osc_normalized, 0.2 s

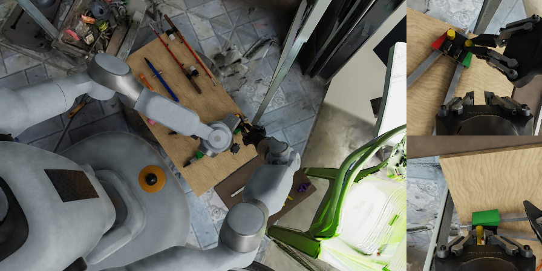R 583 -23 198, 8 67 -74, -99 12 0, 12. L 505 -69 192, 26 -10 -96, 32 -93 18, 19. Camera 279 -181 1424, 13 17 -98, 81 -58 0

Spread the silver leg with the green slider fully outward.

[0.000, 0.000, 0.000, 0.000, 0.000, 0.000, 1.00, -0.109, 0.106, 0.002, 0.107, -0.054, -0.148, 0.62]
